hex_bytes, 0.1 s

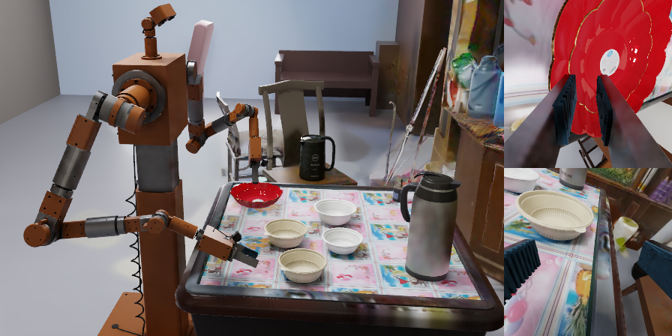R 3 785 1393, 91 40 -10, 2 -28 -96, 88. L 14 807 2072, 3 84 -54, 5 -54 -84, 17. Camera 871, 0 34 94, 100 0 0

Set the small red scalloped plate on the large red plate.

8008008008008008000007FF7D5722800800800D42
